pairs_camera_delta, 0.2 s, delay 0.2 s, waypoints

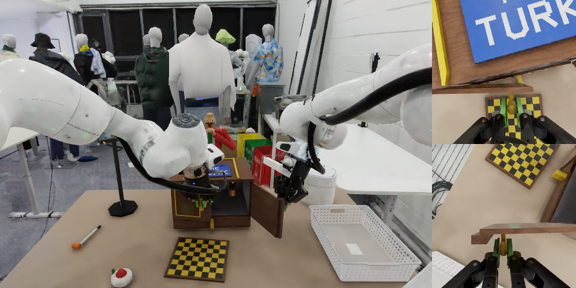R 210 201 882, -35 93 11, -48 -28 83, 14. L -48 194 906, 7 73 67, 99 3 -14, 14. Camera 623, -1 -94 -33

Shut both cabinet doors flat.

R: position x=+1 y=+0 z=+0 rotation rx=-0.2 ry=+0.0 rz=-0.2 grip=-14 | L: position x=+8 y=-7 z=+22 rotation rx=+0.1 ry=-10.1 rz=-3.0 grip=-11
